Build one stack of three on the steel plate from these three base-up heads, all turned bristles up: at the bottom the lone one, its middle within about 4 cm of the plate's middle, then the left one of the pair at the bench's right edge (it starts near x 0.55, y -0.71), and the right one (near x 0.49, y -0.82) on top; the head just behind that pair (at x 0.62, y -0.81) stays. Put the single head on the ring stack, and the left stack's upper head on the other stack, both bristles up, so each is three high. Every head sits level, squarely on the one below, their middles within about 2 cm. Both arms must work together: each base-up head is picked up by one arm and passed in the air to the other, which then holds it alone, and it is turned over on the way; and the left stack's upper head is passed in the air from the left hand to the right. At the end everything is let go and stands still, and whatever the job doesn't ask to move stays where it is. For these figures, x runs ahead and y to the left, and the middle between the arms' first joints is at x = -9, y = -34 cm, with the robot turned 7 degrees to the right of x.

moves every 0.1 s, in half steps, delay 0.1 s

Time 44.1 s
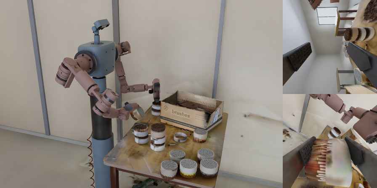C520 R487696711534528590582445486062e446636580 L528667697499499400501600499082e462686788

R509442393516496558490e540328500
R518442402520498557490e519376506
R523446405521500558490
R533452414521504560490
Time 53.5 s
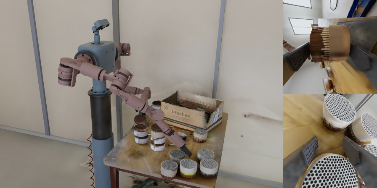C520 R572725601565575493524471407056e466616596 L497721714484541410507591541081e446690815

R461502493503500501500 L504506522
R448498491503498503500e488462466 L504508528
R439496490e481462460 L505508532
R435498491501498504500 L507506538
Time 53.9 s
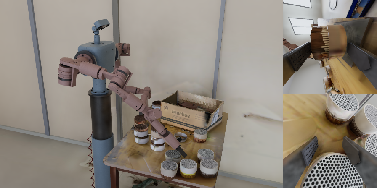C520 R563727600564576495524474407056e464611592 L499722719485541410507591540081e446690818

R434498494498492505500 L508502542
R435498491495490504500 L507494544
R437498489491488503500 L507486544
R437502484489484504500 L505490526
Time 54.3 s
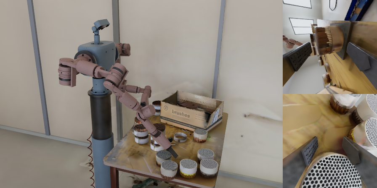C520 R549727599562578497530472409056e459606583 L500722727484541410507591540081e446690823

R441502477486482503500 L503498508
R439504473484482502500e460500455
R443504465482480502500e459502455
R446504462484482502500
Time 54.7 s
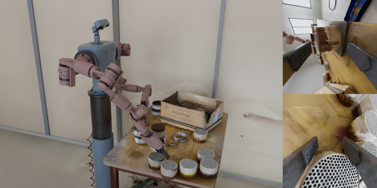C520 R536728595561579496543463417056e452604574 L501721730485542410507591541081e447690825

R451504462485486501500
R461504469487488500500
R470502477491490499500
R476502481494492500500
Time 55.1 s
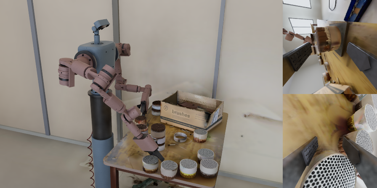C520 R528728588561579495551455426056e446604568 L501721730485542410507591541081e447690825

R482502485494496502500
R494484494
R500466500
R499434498499498496500
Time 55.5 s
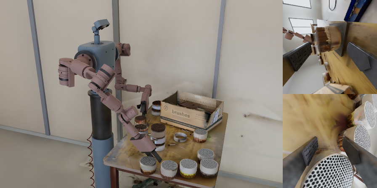C520 R524727586561579494554454429056e443602566 L501721730485542410507591541081e447690825

R496408495498494494500
R471406472495486487500
R445412454493478479500
R428416441492474477500
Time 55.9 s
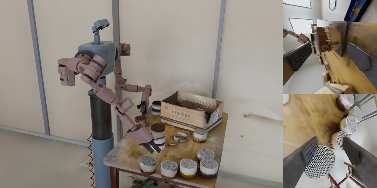C520 R520709583566575497556448436056e431591560 L501721730485542410507591541081e447690825

R422416436491472476500
R423446438482476468500e298550451
R424476442476480462500
R428536451469488460500
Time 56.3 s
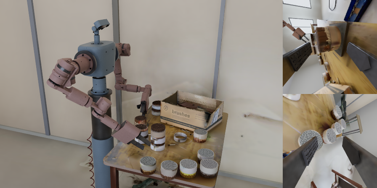C520 R507695573581558506554429455056e397595548 L501721730485542410507591541081e447690825

R435586460457494458500
R446624481450498454500e487676530
R453642506445496447500e516714552
R460638537454494448500e524722572
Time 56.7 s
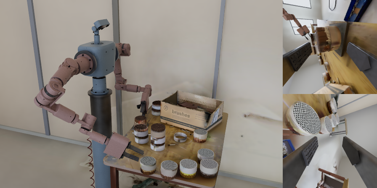C520 R500706561592538493535410475056e382620550 L501721730485542410507591541081e447690825

R460632555466496457500e523708594
R471598544483498481500
R493550517490502489500
R499522509494500496500
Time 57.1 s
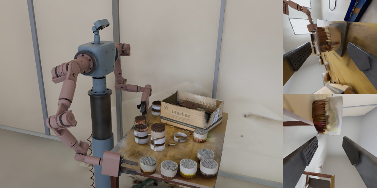C520 R494728566599512488512401497056e387653563 L501721730485542410507591541081e447690825

R500506506
hold
hold
hold
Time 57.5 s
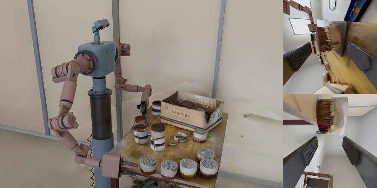C520 R494730567599511488511401498056e388656565 L501721730485542410507591541081e447690825

hold
R511500500500500500526
R522500501500500500526
R540500505502500499508
R553500507
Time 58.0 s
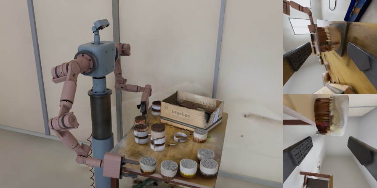C520 R497729567599511488511401498081e389656566 L501721730485542410507591541081e447690825

R556498503
R555498500
R542498498
R531498497
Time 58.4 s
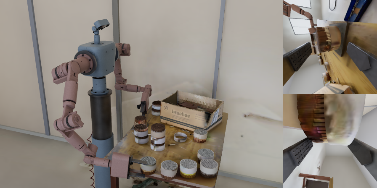C520 R508729567599511488511401498081e395658567 L501721730485542410507591541081e447690825

R516500498
R504498501
hold
hold
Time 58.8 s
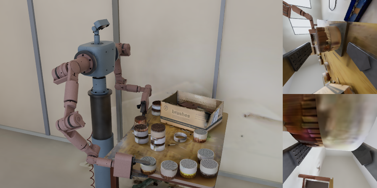C520 R511729567599511488510401498081e397659568 L501721730485542410507591541081e447690825

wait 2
R500502500500500500460
R500500500500500500460
R501500502500500500460
R500500500498500501460
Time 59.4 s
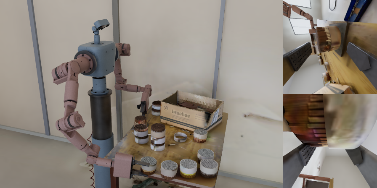C520 R511730567599511488511401498061e397659568 L501721730485542410507591541081e447690825

R500500500500500500460
hold
hold
hold
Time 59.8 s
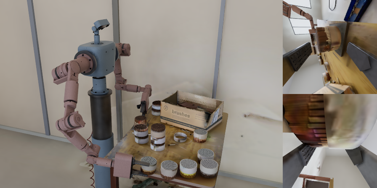C520 R511730567599511488511401498061e396659568 L501721730485542410507591541081e447690825

hold
R499482498
R499466496
R502444499505500502490
R506428506510500505490
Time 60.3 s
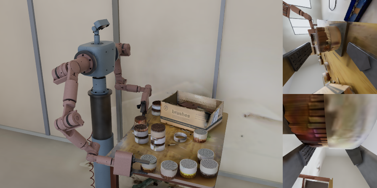C520 R511725568599512489512401498061e395655565 L501721730485542410507591541081e447690825

R518428532527502511490
R529438558543502521490
R539436573556502525490
R541432581561502527490
